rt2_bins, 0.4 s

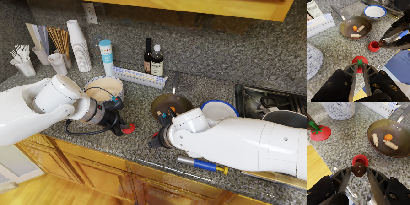R 465 37 70, 42 32 -85, 61 -79 0, 32. L 462 178 113, 39 -40 -83, -72 -69 0, 9. Camera 87 -15 668, 68 15 -72, 21 -98 0

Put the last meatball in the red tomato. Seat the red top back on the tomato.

0 128 128 128 128 128 128 255 127 120 129 127 128 127 255
